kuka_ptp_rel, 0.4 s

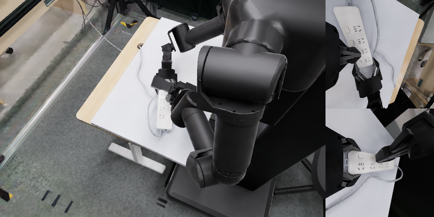R joints -16 -19 36 -52 24 -28 65, 277 -71 17, -26 66 -70, 93 37 0, 71. L joints 9 20 -49 -105 62 20 51, 241 -22 69, 45 -25 -86, 6 -95 31, 0. Camera 20 525 976, 21 -46 -86, -91 -41 -1

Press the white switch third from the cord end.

R: GRIP(57.5)
L: PTP_REL {A1 -0.99, A2 -1.53, A3 -0.26, A4 4.53, A5 -1.13, A6 -1.18, A7 -2.63}
